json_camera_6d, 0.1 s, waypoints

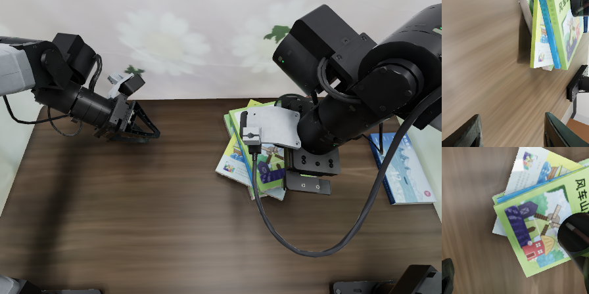R 111 15 413, -18 35 92, 7 -93 36, 98. L -151 -25 512, 73 39 56, 65 -18 -73, 46. Camera 566, 1 -46 -89
{"right": {"position": [0.111, 0.015, 0.413], "rotation": [-0.981, -0.126, -0.146, 0.065, -0.929, 0.365], "gripper": 0.098}, "left": {"position": [-0.151, -0.025, 0.512], "rotation": [0.190, -0.902, 0.388, 0.654, -0.178, -0.735], "gripper": 0.046}}

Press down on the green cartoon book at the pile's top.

{"right": {"position": [0.079, 0.040, 0.465], "rotation": [-0.941, 0.222, -0.255, -0.310, -0.868, 0.388], "gripper": 0.098}, "left": {"position": [-0.092, -0.002, 0.539], "rotation": [0.276, -0.854, 0.441, 0.455, -0.288, -0.842], "gripper": 0.036}}
